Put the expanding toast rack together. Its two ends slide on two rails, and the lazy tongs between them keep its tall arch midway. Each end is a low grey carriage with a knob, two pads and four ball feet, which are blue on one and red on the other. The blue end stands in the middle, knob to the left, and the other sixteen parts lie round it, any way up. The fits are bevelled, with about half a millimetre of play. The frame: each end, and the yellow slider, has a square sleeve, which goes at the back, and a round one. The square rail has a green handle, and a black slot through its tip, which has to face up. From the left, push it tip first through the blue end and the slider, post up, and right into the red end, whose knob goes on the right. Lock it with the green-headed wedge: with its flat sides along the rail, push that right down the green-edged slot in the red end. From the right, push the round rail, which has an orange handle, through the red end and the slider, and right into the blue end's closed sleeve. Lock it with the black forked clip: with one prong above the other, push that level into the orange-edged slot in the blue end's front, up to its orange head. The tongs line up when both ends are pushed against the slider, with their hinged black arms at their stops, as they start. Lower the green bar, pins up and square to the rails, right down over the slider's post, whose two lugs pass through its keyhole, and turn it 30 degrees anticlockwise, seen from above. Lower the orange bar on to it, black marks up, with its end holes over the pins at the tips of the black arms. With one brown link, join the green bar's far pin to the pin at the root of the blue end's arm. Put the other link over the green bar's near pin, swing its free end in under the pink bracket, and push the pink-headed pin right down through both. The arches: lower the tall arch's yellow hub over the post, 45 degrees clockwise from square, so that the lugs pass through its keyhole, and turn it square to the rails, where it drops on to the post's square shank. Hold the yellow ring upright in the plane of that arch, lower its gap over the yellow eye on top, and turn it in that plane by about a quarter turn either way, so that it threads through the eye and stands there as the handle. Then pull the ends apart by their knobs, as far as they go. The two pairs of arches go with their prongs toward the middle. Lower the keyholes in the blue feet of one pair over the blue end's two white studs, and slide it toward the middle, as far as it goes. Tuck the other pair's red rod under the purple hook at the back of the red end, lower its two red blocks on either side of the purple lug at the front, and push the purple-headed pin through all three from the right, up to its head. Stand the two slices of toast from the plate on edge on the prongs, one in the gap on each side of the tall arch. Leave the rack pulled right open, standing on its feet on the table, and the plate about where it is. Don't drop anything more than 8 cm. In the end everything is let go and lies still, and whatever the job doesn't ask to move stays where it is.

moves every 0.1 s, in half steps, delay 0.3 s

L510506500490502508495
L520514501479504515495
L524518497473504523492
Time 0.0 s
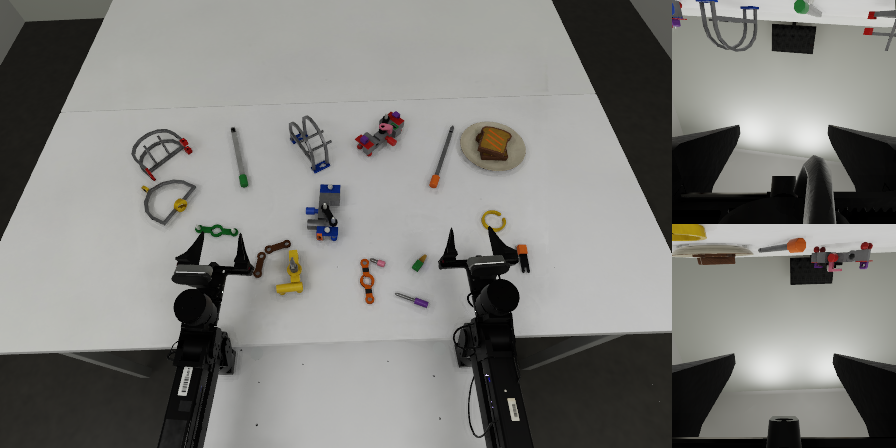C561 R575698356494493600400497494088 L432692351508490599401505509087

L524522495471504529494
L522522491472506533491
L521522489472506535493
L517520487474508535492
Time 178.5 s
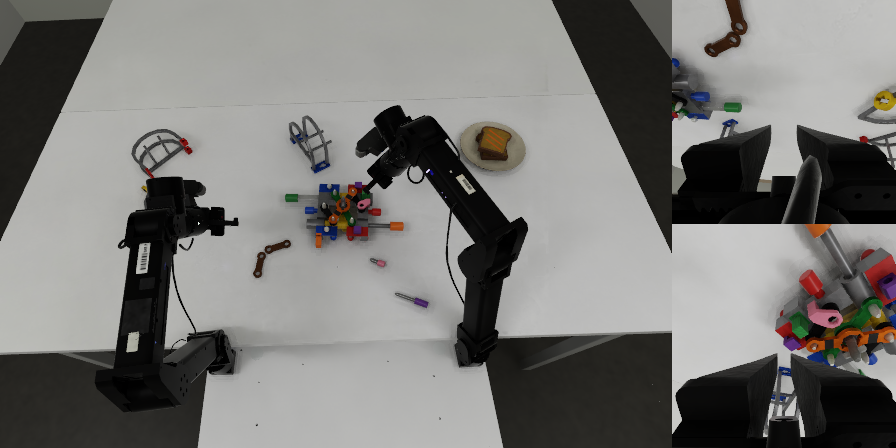C561 R520696390477594526434505425011 L427689359516580558401514508025

R466526496496486490500 L482478499510482492500
R476518493496490494500 L488484503506488494500
R484516495496492496496 L494492506504494498500
R482516495496492496500 L496492506
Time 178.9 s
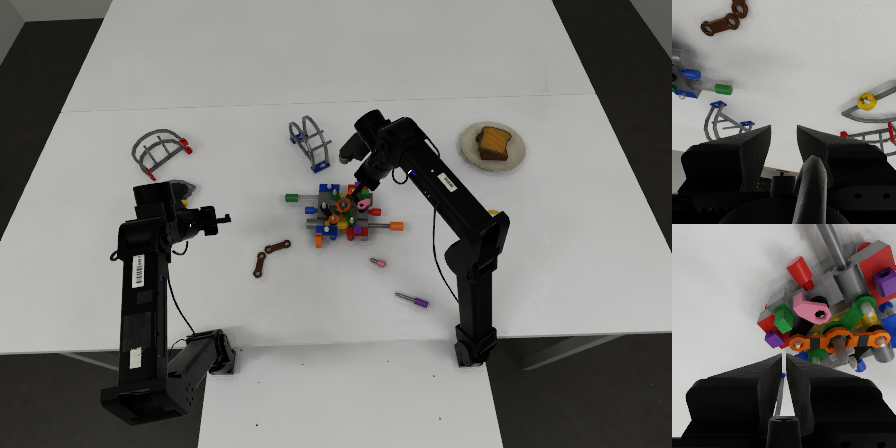C561 R513699389479595524442508419003 L424685358514576563402520497025

R482518495496492494500 L496492504
R482516493496494494500 L496492504
R486514493498494496500 L496494504
R488514495498494496500 L496494506
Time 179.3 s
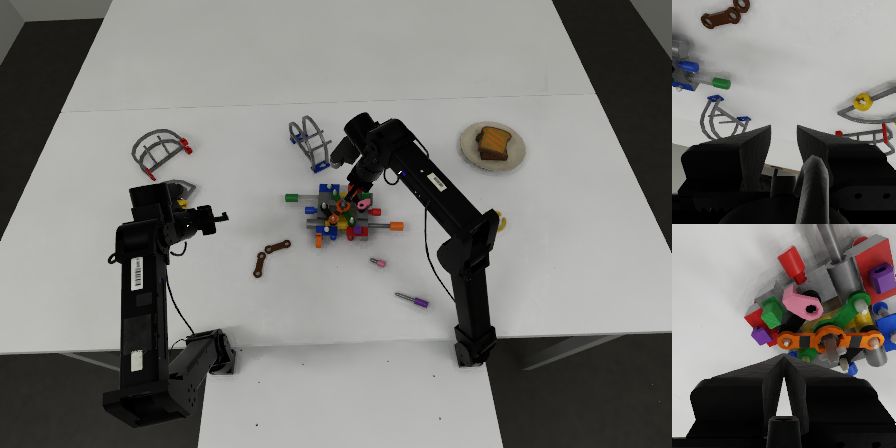C561 R509701389480595522445508417000 L424685358514576563402521496025

R486514497496494496500 L498496504
R486514497496496496500
R494514496
R498510496
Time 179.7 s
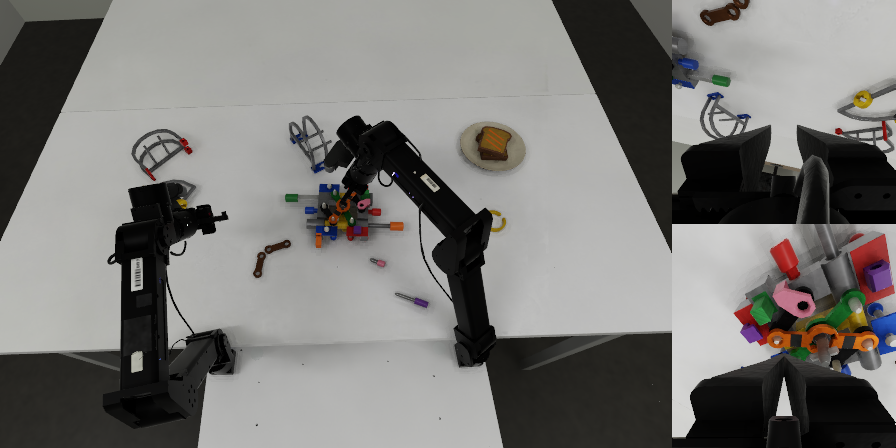C561 R507702389481596522448509415000 L424685359513575565402520496025

R500506498
R500506498
R500508498
R500510498
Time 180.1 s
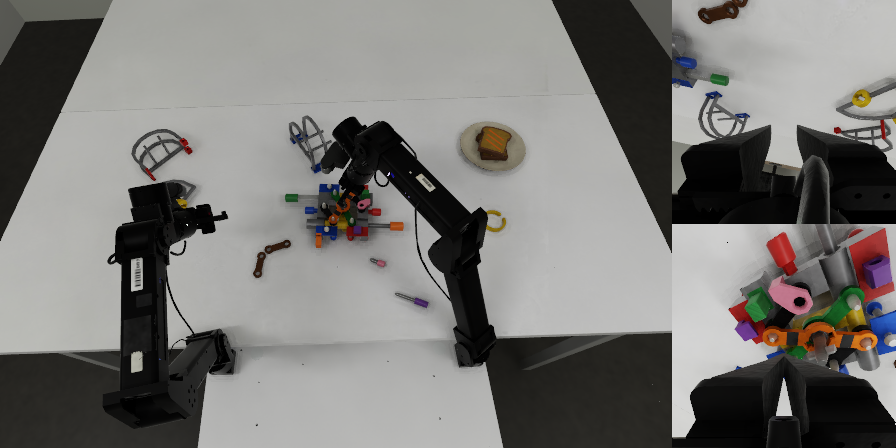C561 R506702388481596521448509415000 L424685359513575565402520496025

R500506498
hold
hold
hold
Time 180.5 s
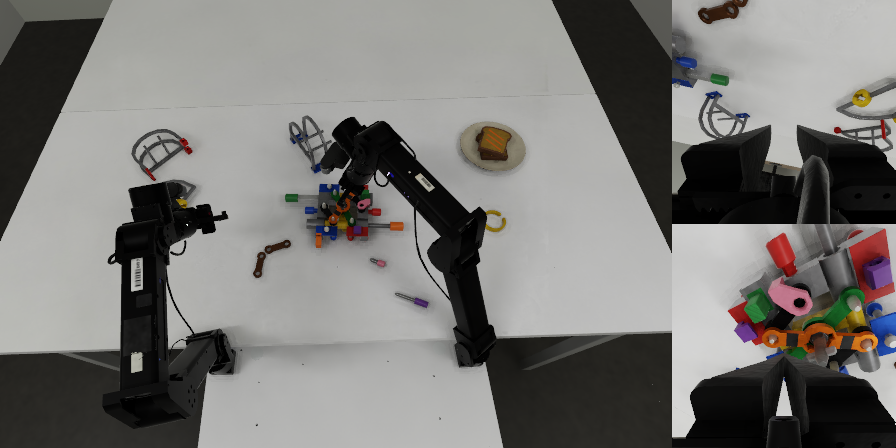C561 R506703388482596520449508415000 L424685359513575565402520496025

hold
R500514500
R500526500
R498524502
R496514504
R498508504
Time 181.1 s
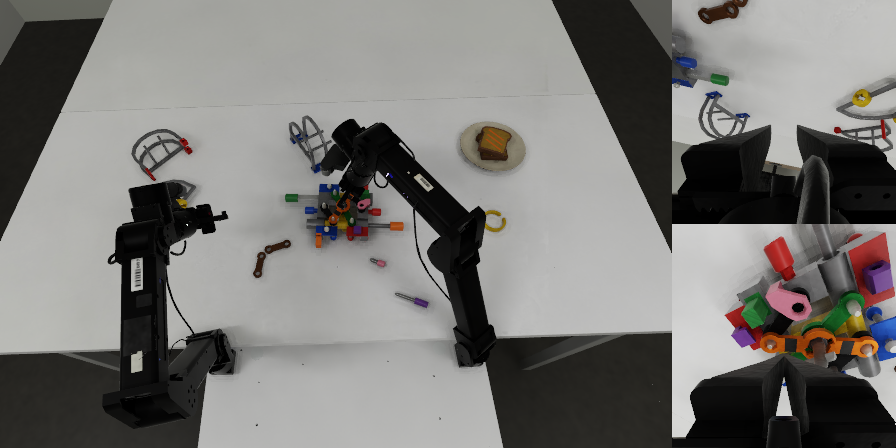C561 R507707388483597519449507414000 L424685359513575565402520496025

R498506502
R498506502
R498506502
R498508502
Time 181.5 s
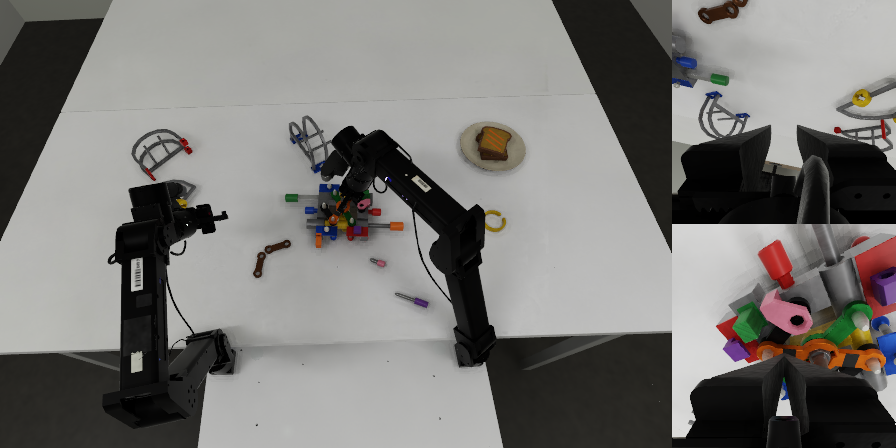C561 R506710388483597519449508414000 L424685359513575565402520496025

R498512502
R498512502
R498510502
R500510500
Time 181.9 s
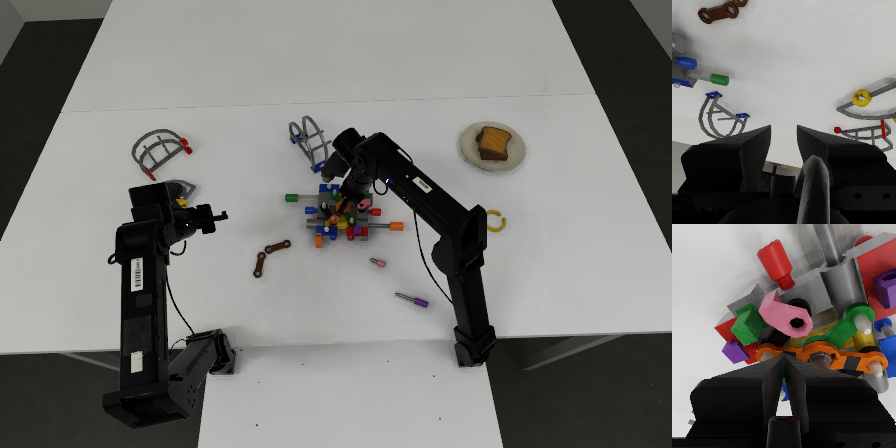C561 R506711388482596521449509415000 L424685359513575565402520496025

R500510500
R500492500
R500474500
R502458498
R502450496
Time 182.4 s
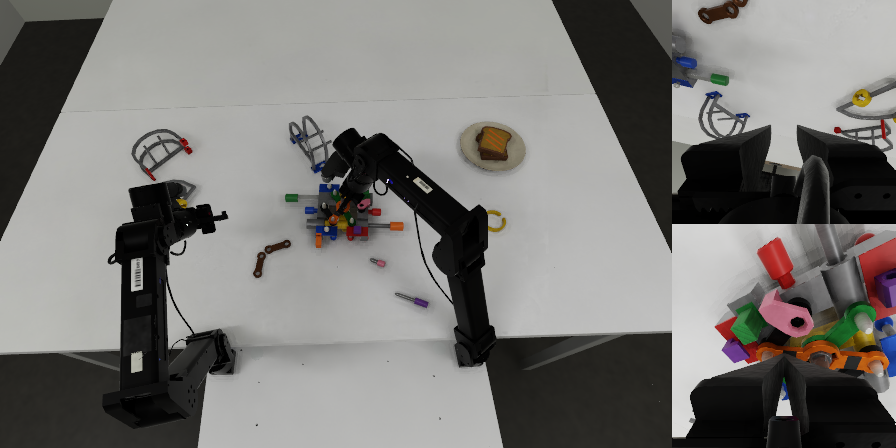C561 R506710388482596521449509415000 L424685359513575565402520496025

R504452496
R504454494
R504472494
R504492492
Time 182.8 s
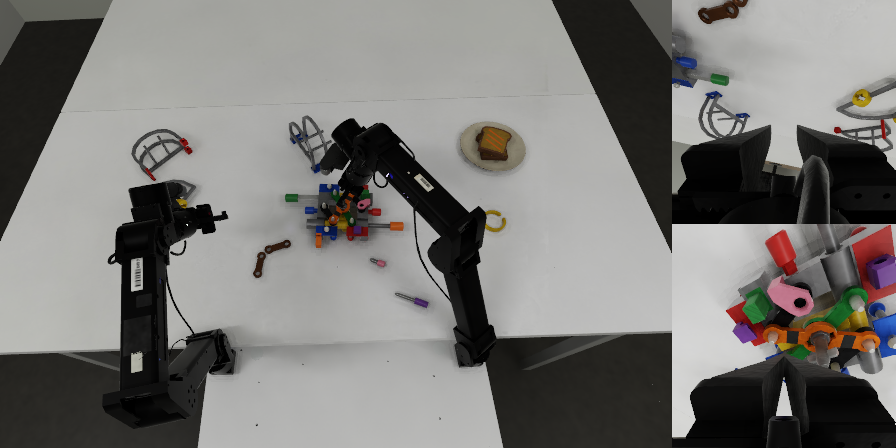C561 R506702389481596521449509415000 L424685359513575565402520496025

R502500496
hold
hold
R502496498
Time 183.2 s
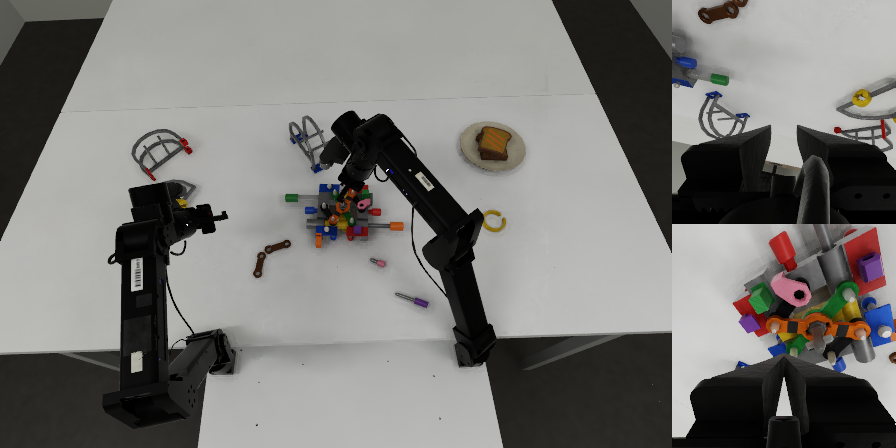C561 R506699388482596520449508415000 L424685359513575565402520496025

hold
R526486503502508504500 L508514506500512502500
R550474508504516508500 L517530513498524502500
R561462515505522512500 L529542515498536502500
R563464515505524514500 L533546516500544502500
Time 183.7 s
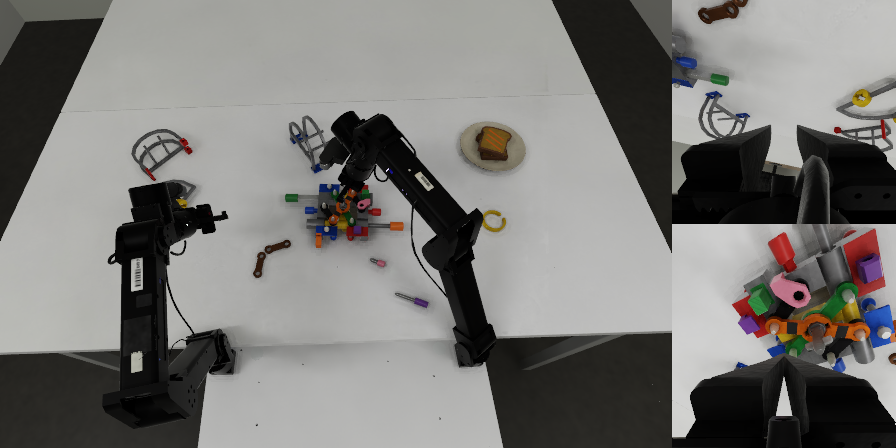C561 R507699387483597519449508414000 L424685359513575565402520497025

R560470507503524514500 L535544514502546502500
R560470505503524514500 L535542512504546502500
R560470501503524514500 L536544508506546500500
R562472497505524516500 L538544506508546498500
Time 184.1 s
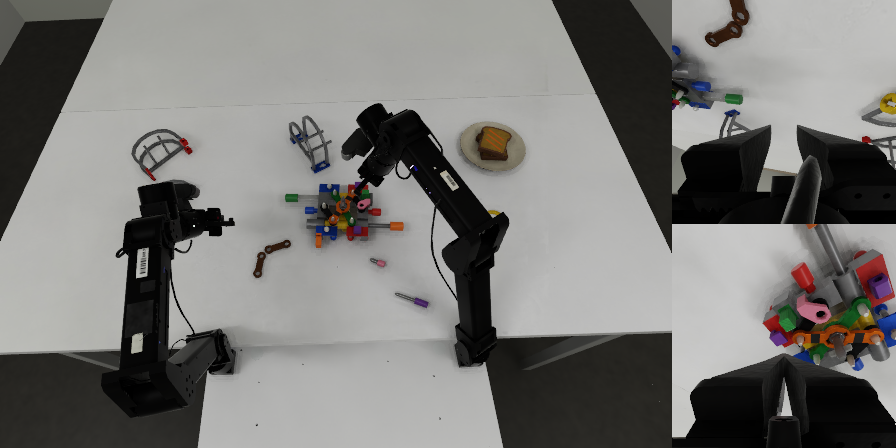C561 R522692390480595526434506425000 L430695362529576558405519523025

R562474495505526516500 L538542504510546496500
R562474495505526514500 L538540502512546497500
R561478489505526514500 L538538498514546495500
R561480485507526514500 L538538494514544495500
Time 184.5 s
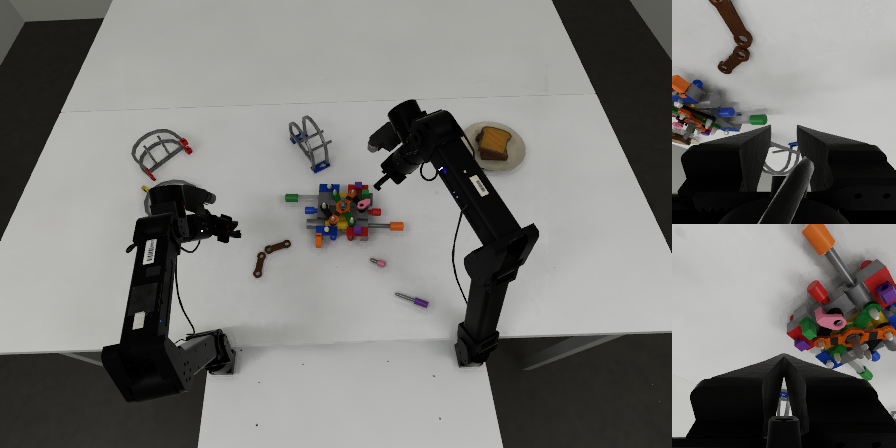C561 R533688388477592530425503434000 L435703364543574551413518546025

R561480483507526516500 L538536492516544493500
R561482483509526516500 L539534490516544491500
R559488477509528514500 L537532486519542489500
R559488475509528514500 L537530482521540487500
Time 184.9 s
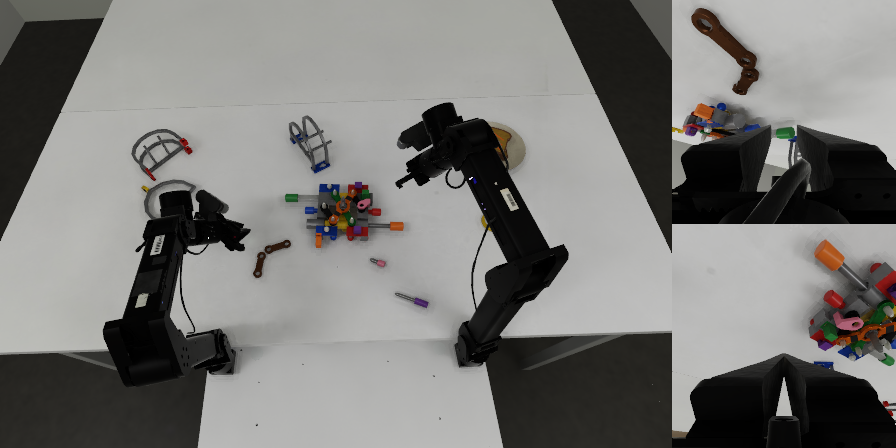C561 R546685385476590537415498448000 L441711363557569543429516569025

R557490473509528514500 L537528480523538485500
R557494471509528514500 L537526480525538485500
R554498467511528517500 L533520480525534485500
R552500464511528517500 L529516477523530485500
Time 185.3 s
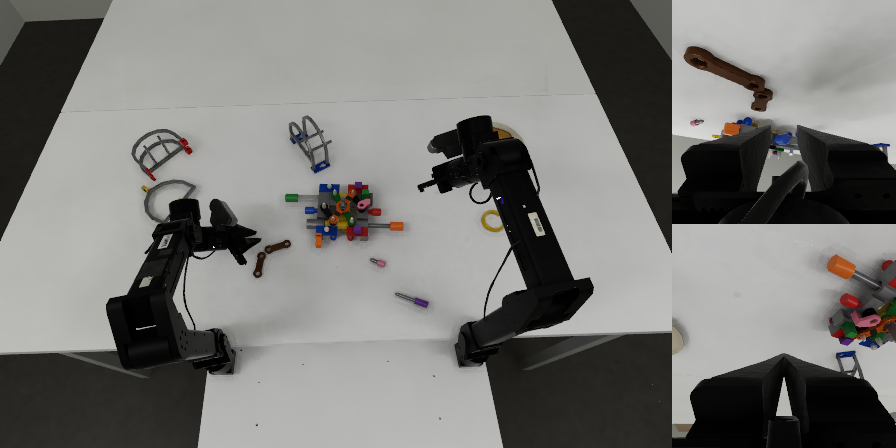C561 R558684379476586545407493465000 L448717361571561535449510585025

R529496479510518510500 L521506483515518489500
R523498483510516508500 L510500490506508492500
R525504479510516508500 L506498494500504494500
R529502477508518508500 L506498492498504494500
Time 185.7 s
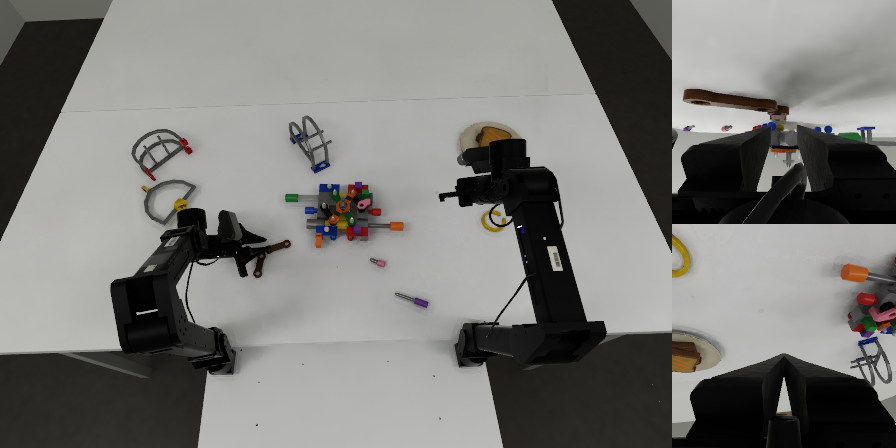C561 R568685372478582553403486481000 L452721358580552530465501594025

R519498489508512506500 L504498492
R512498491508510506500 L504498492
R512500491508510506500 L502498494
R512498491506508504500
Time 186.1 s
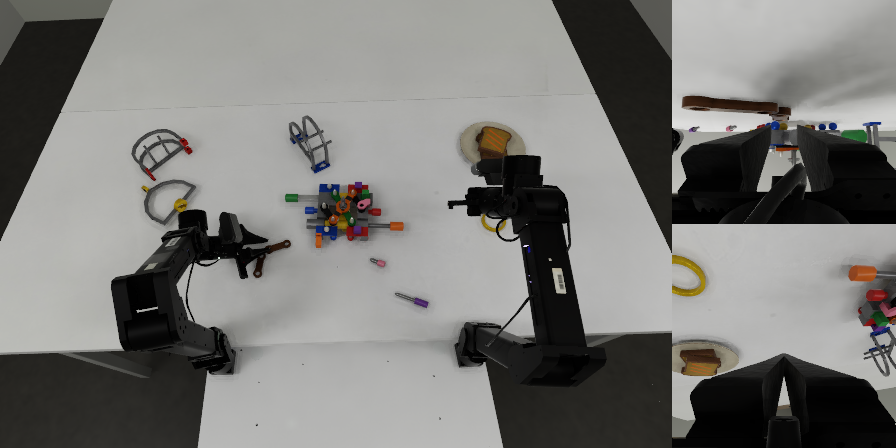C561 R572687368480580557402483489000 L452721358581550529467500594025

R510498492506508504500
R508498492506508504500
R508498492506508504500
R510498492508506504500
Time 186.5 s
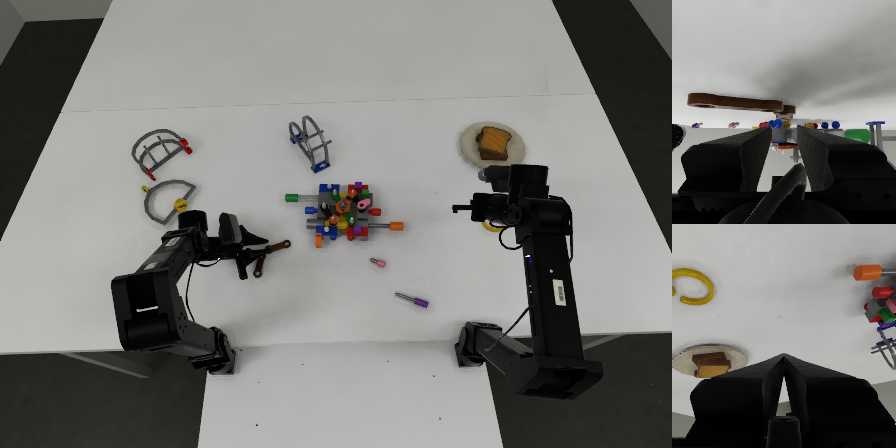C561 R575688365481578559402481494000 L453721357582549528467501594025

R506498496506504502500
R502494500
R502494504
R502494502
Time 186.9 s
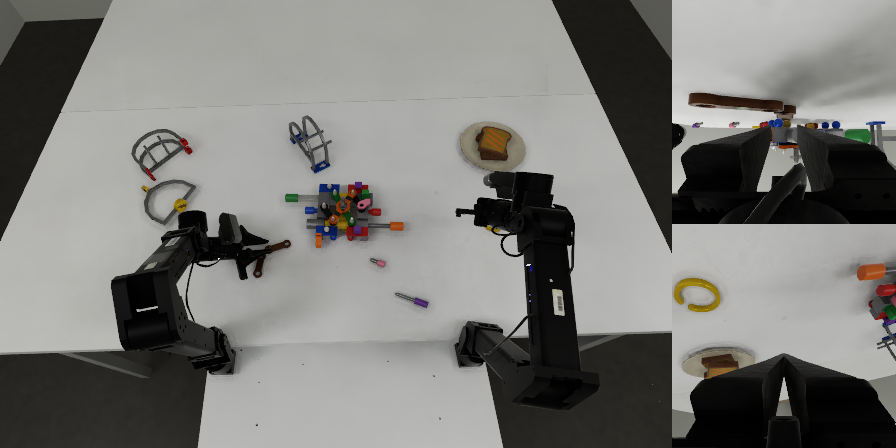C561 R576689363482577561402479498000 L453721357582549528467501594025

R500494502
R500494502
R500496502
hold
hold
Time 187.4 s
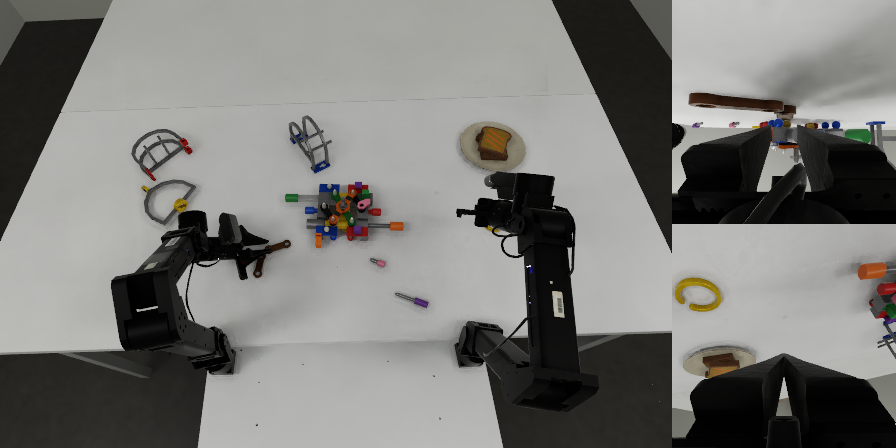C561 R576688363482576562402479498000 L453721357582549528467501594025

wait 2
L512508505
L524516509
L525518511
L519516513
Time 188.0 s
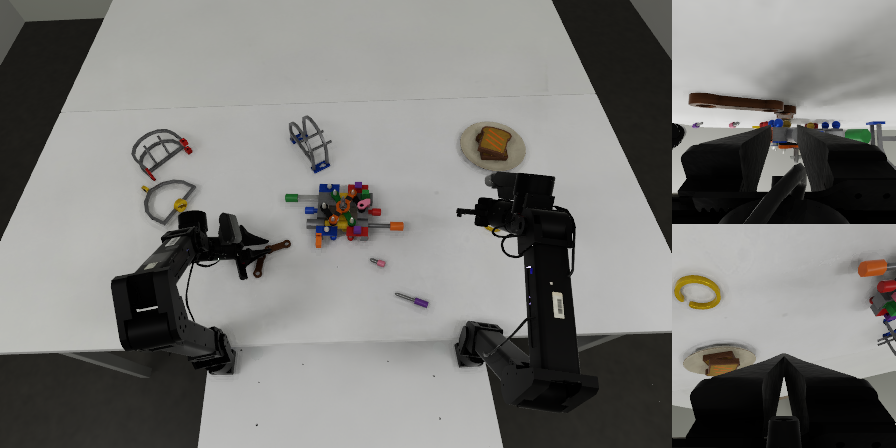C561 R576688364482576563402479498000 L453721357583549528468500595025

L515514511
L514512509
L506510506
L502506506
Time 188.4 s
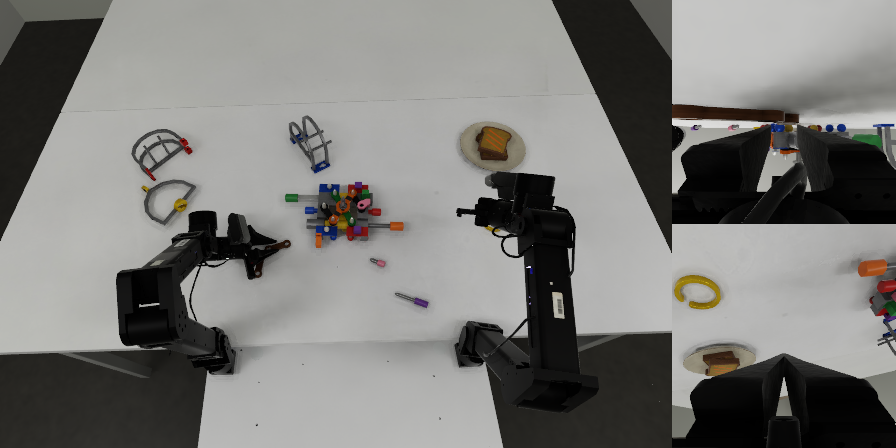C561 R576688364482576563402479498000 L458724359583548528468501595025

L500504504500498504475
L498504502500498504475
L498504502500498504486
L498504502500498504486
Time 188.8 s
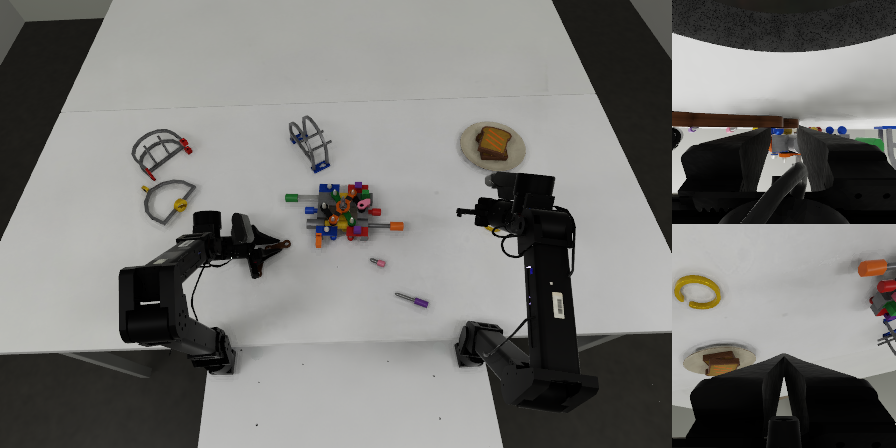C561 R576688364482576563402479498000 L459724359583548528468501595015

L498504502500498502486
L498484502
L498464500
L500448500
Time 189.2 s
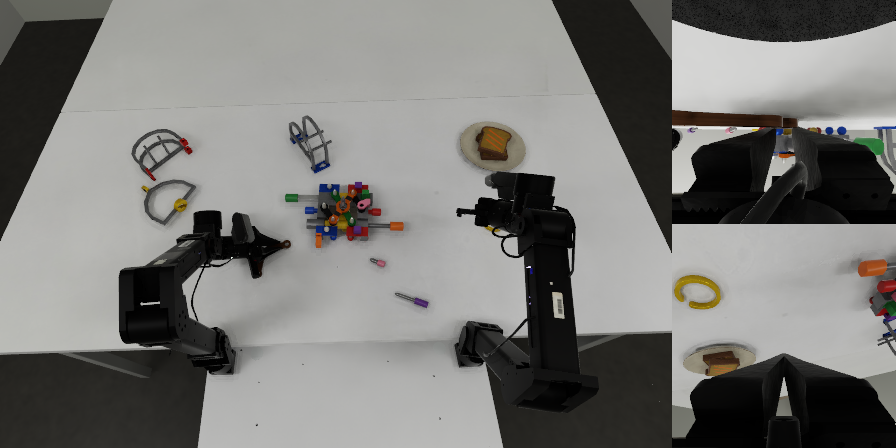C561 R576688364482576563402479498000 L459724359583549528468500595015

L502446498
L502468496
L502488496
L502496496
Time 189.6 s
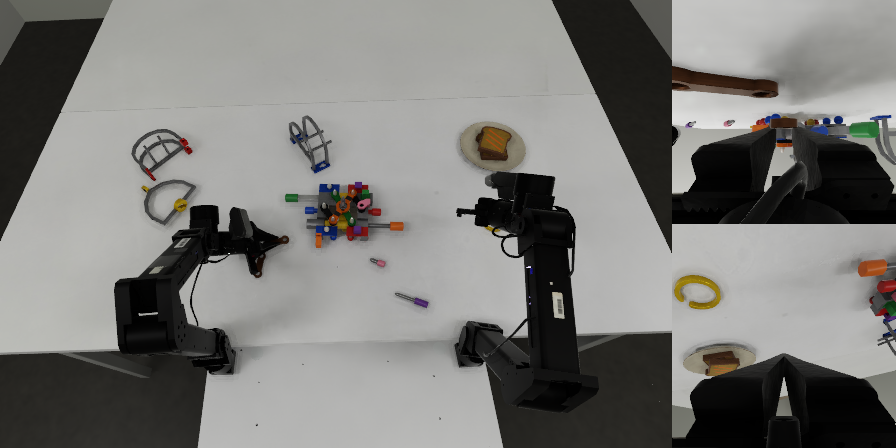C561 R576688364482576563402479498000 L459716360582550529467499594015

L502496498
L502496500
L502496500
L502496500
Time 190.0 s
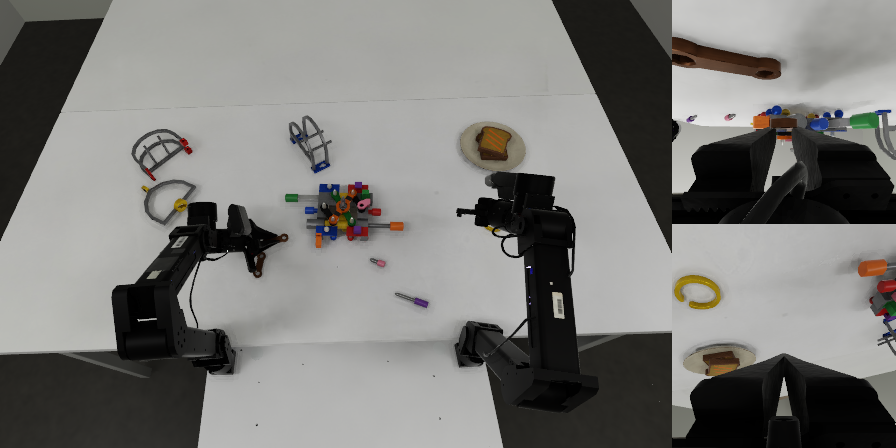C561 R576688364482576563402479498000 L459715359582550529467500594015

hold
hold
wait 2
L509488518498496510490
L518476537493490518490
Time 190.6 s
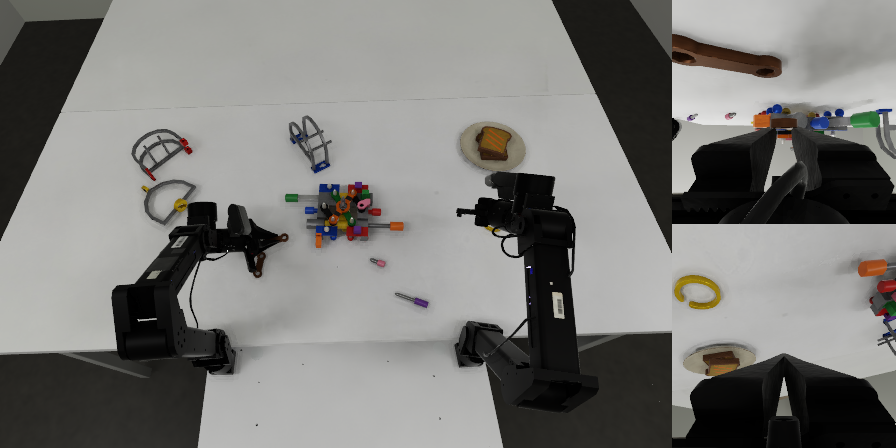C561 R576688364482576563402479498000 L459715359582549529467500594015

L522468547493484520490
L522470547491480520490
L524468545493476516490
L526468543495474514490
L530472547498470510490
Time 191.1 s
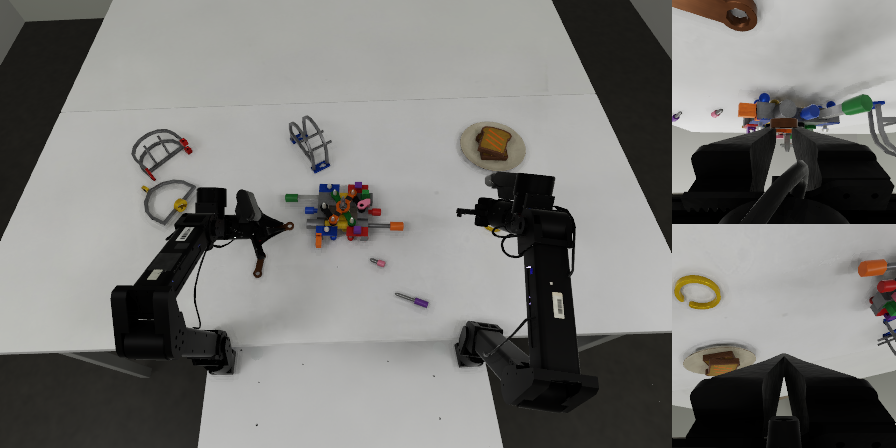C561 R576688364482576563402479498000 L465707368574559533460499592015

L534474552502468508490
L537484554504466504490
L541488554506466502490
L545498554506464498490
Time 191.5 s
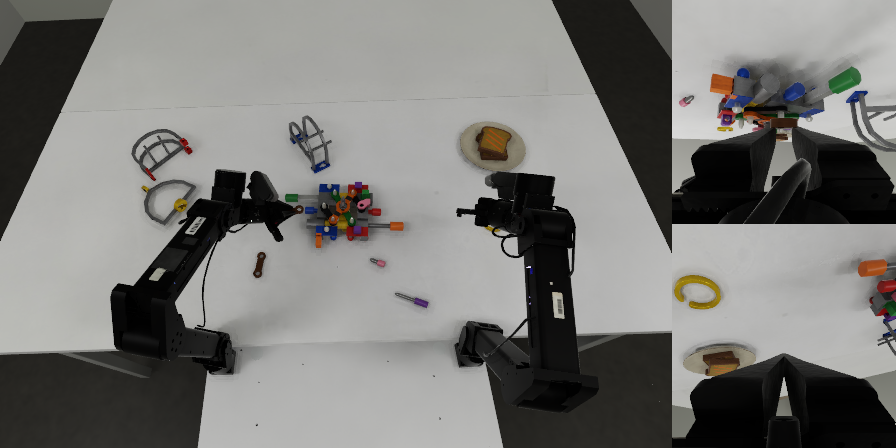C561 R576688364482576563402479498000 L471702375565563541448497586015

L544504552508464494490
L524502537508474496490
L521502529508478492490
L525504527508478490490
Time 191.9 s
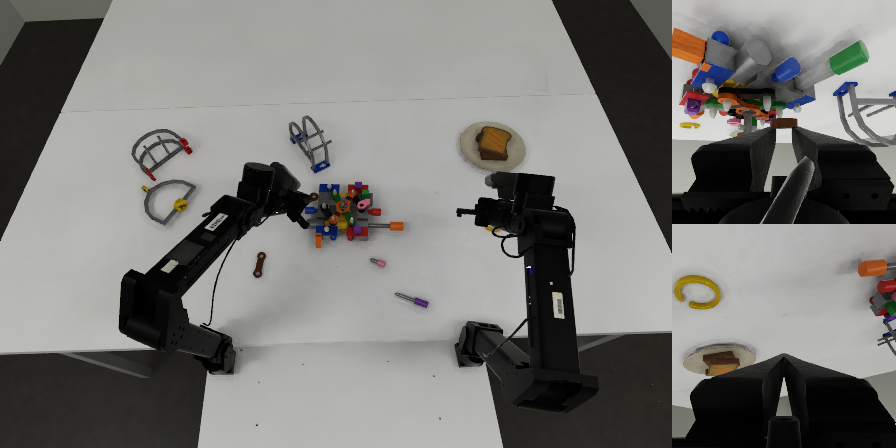C561 R576688364482576563402479498000 L481702382557562554433496574015

L527506523508478490490
L521500523508480492490
L515498521508484492490
L511498517508486492490
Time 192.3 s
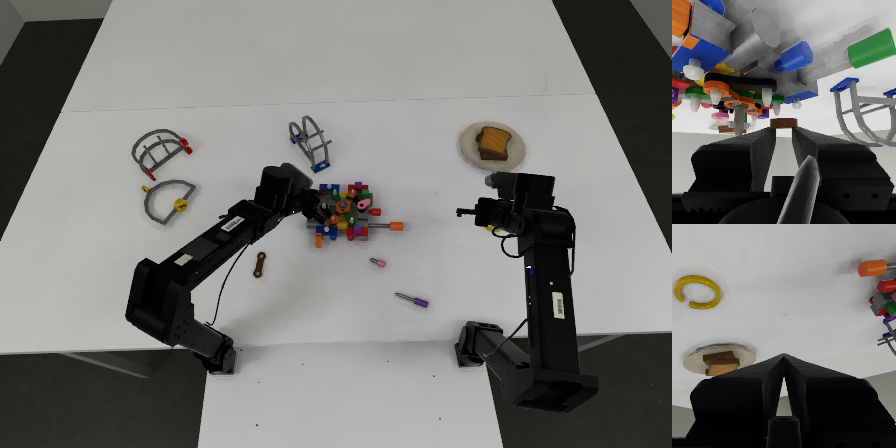C561 R576688364482576563402479498000 L487703385553557562425497567015

L509498512506486494490
L509498512506488494490
L509500512506488494490
L509500512506488494490
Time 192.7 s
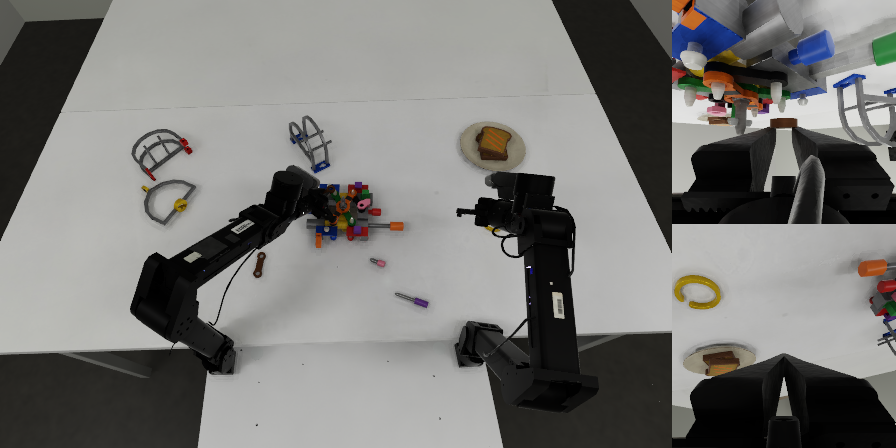C561 R576688364482576563402479498000 L491703387552553567421499562015

L503498512506490496490
L497498512504492498490
L494498510504494500490
L496498508504494502490
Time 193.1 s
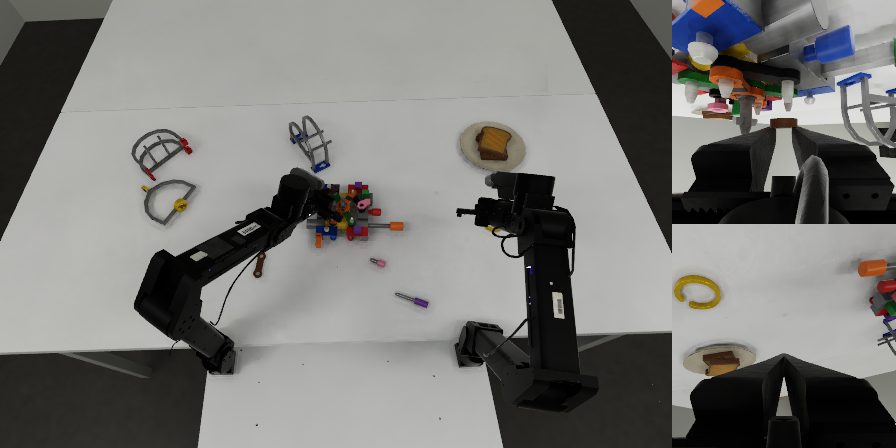C561 R576688364482576563402479498000 L493703387551550570419501559015

L496498508504496502490
L496498508
L496498508
L496498506
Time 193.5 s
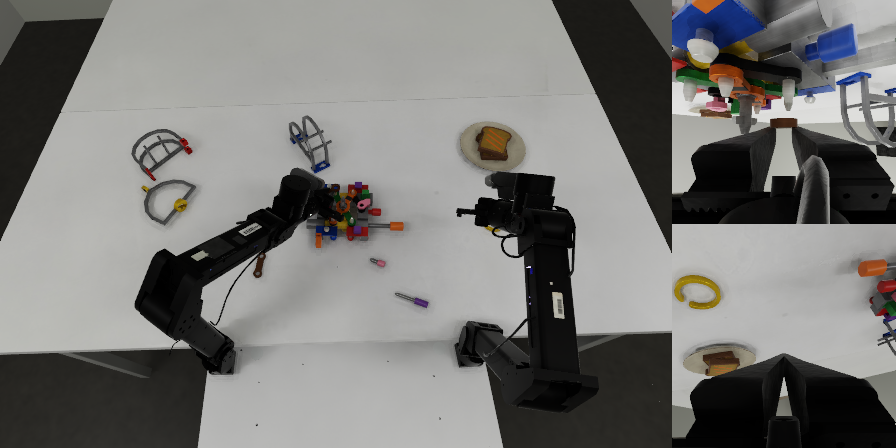C561 R576688364482576563402479498000 L493703388550550571418501558015

L498498504
hold
hold
hold
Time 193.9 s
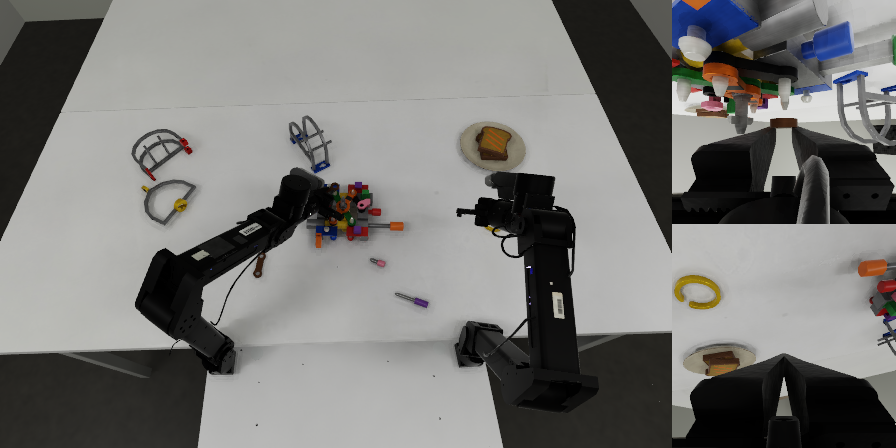C561 R576688364482576563402479498000 L493703388549549571418500557015

hold
L500510498
L498520498
L498524498
L500518498
L500514498
L500516498
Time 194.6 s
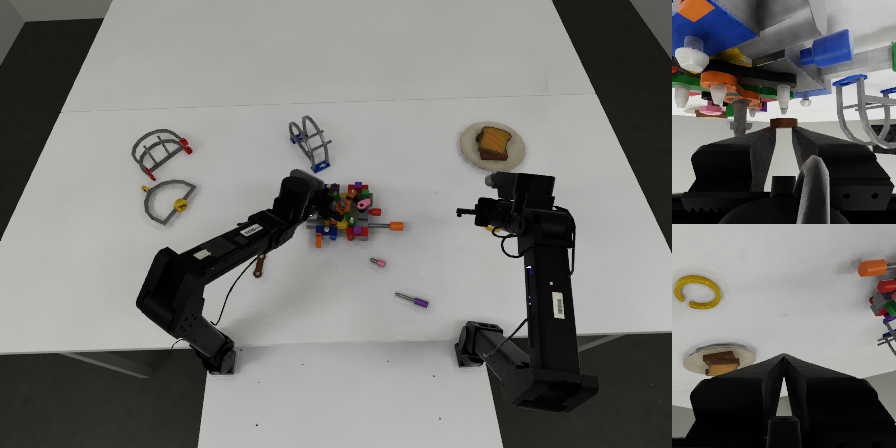C561 R576688364482576563402479498000 L492706388549549572418500557015

L500518498
L500518498
L500512498
L500516498
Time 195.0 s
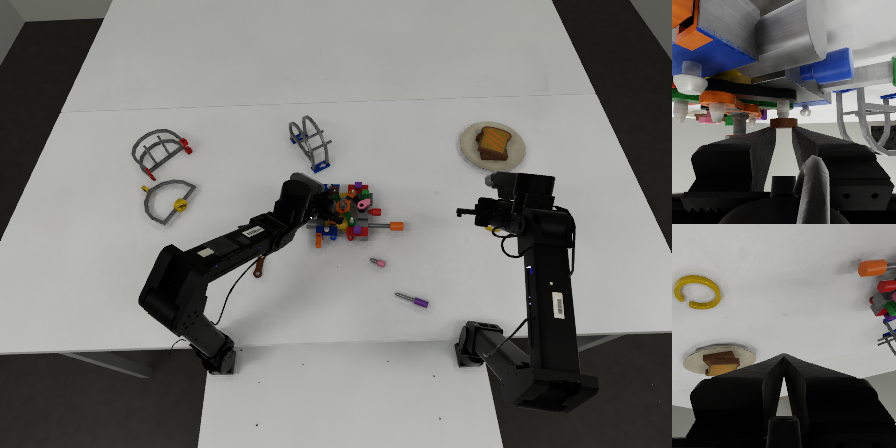C561 R576688364482576563402479498000 L492709388550549572418500557015

L500520498
L500520498
L500508498
L500504498
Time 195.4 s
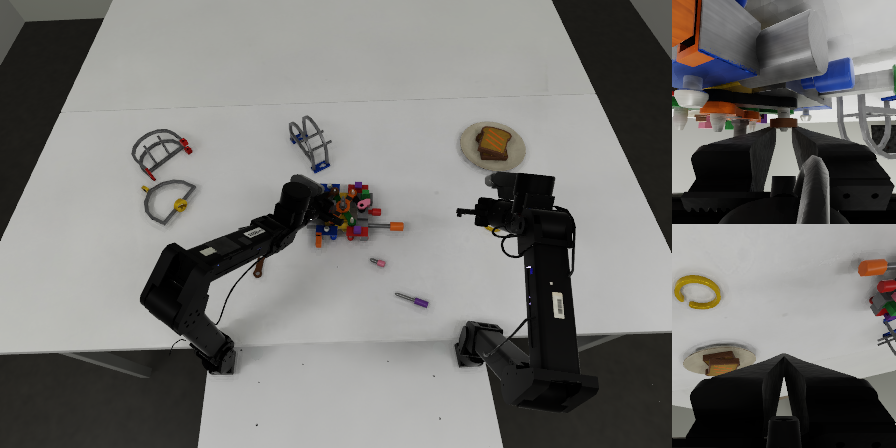C561 R576688364482576563402479498000 L492711388549549572418500557015

L500504498
L500504498
L498504498
L500504498
L500504498
L498504498
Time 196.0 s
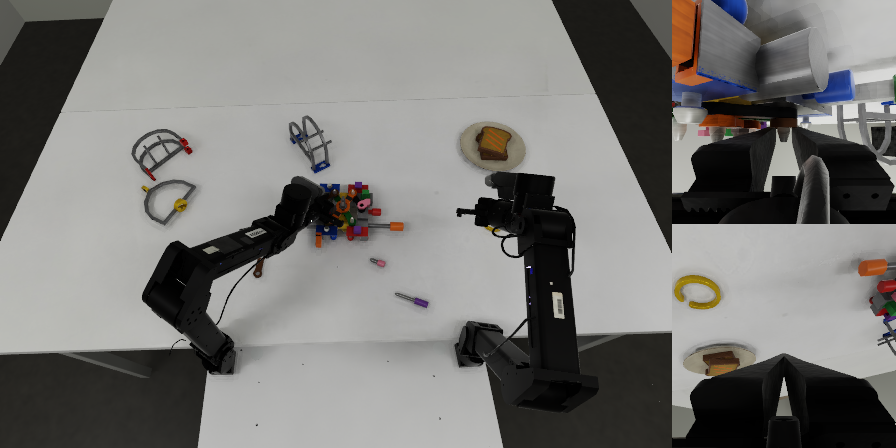C561 R576688364482576563402479498000 L492711388550549572418500557015

L498504498
L500504498
L500504498
L500504498
L498504498
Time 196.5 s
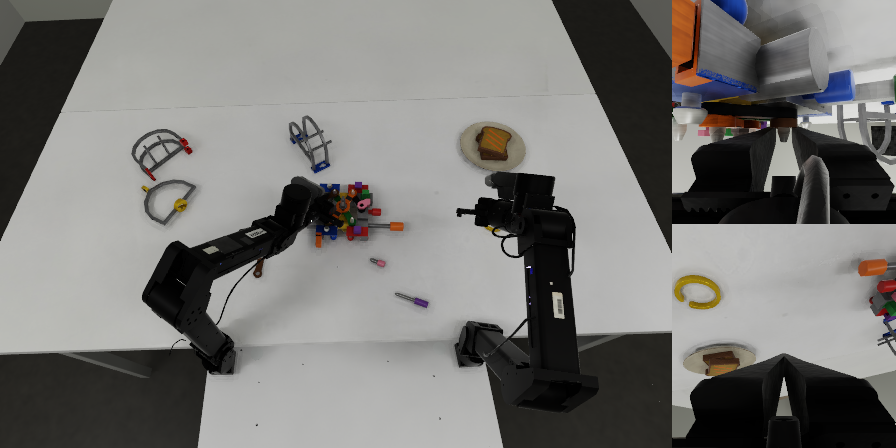C561 R576688364482576563402479498000 L492711388550549572418500557015

L500502500500500500514
L500498500500500500511
L494492492500500500507
L491482488
L491478488
L494484494
L496484496
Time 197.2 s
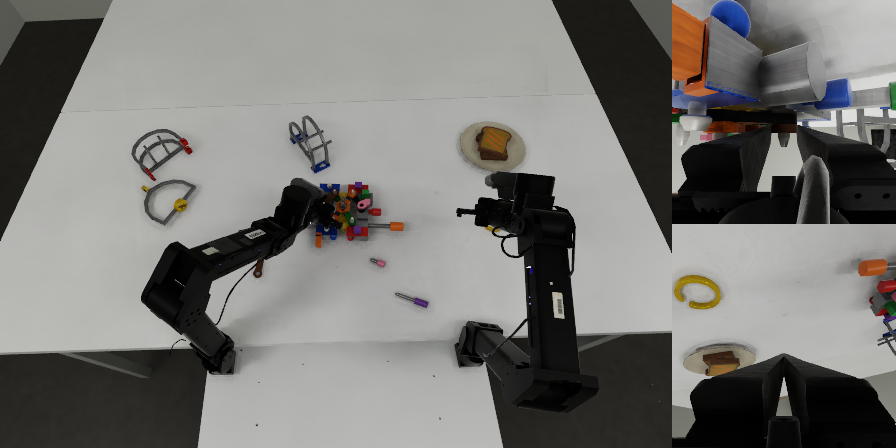C561 R576688364482576563402479498000 L491711386549550571418500557025

L494484494
L492482492
L492482492
L494482492
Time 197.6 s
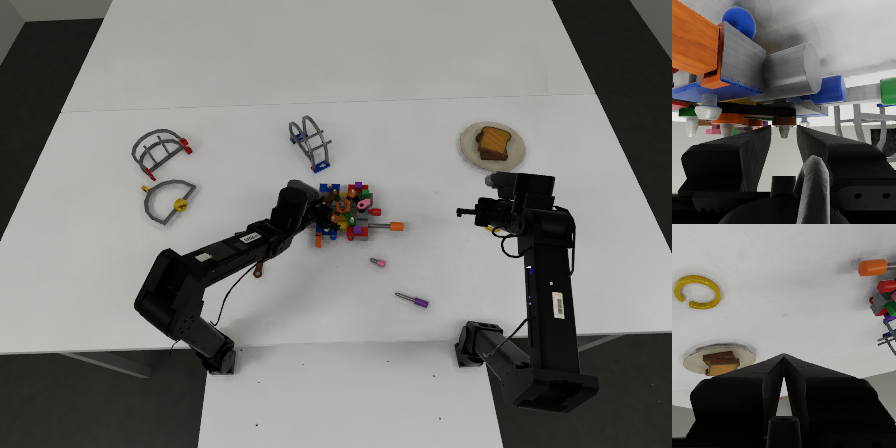C561 R576688364482576563402479498000 L490710385549550571418500557025

L496484498
L498488502
L500488502
L502488502
